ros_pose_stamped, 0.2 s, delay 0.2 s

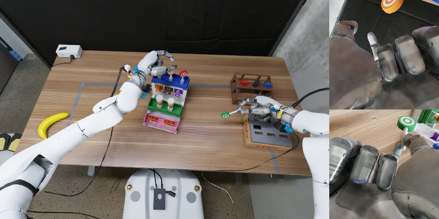R 506 -315 181, -9 74 -66, -77 37 51, 4, tips -55 -157 225, -55 -168 225, -28 -145 132, -7 -147 129, 13 -153 122. L 667 -36 291, 23 -82 -52, 96 28 -2, 25, tips -66 150 217, -66 183 218, -33 152 123, -12 153 120, 8 159 113. Camera 157 1 848, 46 0 -89, 1 -100 0
right_pose: {position: {x: 0.5061, y: -0.3146, z: 0.1814}, orientation: {x: -0.410, y: 0.815, z: 0.386, w: 0.139}}
right_gripper: {position: 0.0041}
right_thumb: {thumb_x: -0.0550, thumb_y: -0.1575, thumb_z: 0.2247}
right_index: {index_x: -0.0550, index_y: -0.1681, index_z: 0.2248}
right_middle: {middle_x: -0.0282, middle_y: -0.1452, middle_z: 0.1317}
right_ring: {ring_x: -0.0072, ring_y: -0.1468, ring_z: 0.1291}
right_little: {little_x: 0.0126, little_y: -0.1529, little_z: 0.1221}
left_pose: {position: {x: 0.6670, y: -0.0364, z: 0.2914}, orientation: {x: 0.517, y: 0.702, z: -0.300, w: 0.387}}
left_gripper: {position: 0.0245}
left_thumb: {thumb_x: -0.0661, thumb_y: 0.1501, thumb_z: 0.2174}
left_index: {index_x: -0.0661, index_y: 0.1831, index_z: 0.2180}
left_middle: {middle_x: -0.0326, middle_y: 0.1518, middle_z: 0.1225}
left_ring: {ring_x: -0.0116, ring_y: 0.1532, ring_z: 0.1202}
left_little: {little_x: 0.0083, little_y: 0.1595, little_z: 0.1132}

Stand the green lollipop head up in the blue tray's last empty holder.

right_pose: {position: {x: 0.5535, y: -0.2177, z: 0.2164}, orientation: {x: -0.360, y: 0.722, z: 0.554, w: 0.204}}
right_gripper: {position: 0.0000}
right_thumb: {thumb_x: -0.0552, thumb_y: -0.1572, thumb_z: 0.2249}
right_middle: {middle_x: -0.0282, middle_y: -0.1452, middle_z: 0.1318}
left_pose: {position: {x: 0.6428, y: -0.0498, z: 0.3005}, orientation: {x: 0.425, y: 0.628, z: -0.432, w: 0.488}}
left_gripper: {position: 0.0270}
left_thumb: {thumb_x: -0.0657, thumb_y: 0.1508, thumb_z: 0.2171}
left_index: {index_x: -0.0658, index_y: 0.1823, index_z: 0.2178}
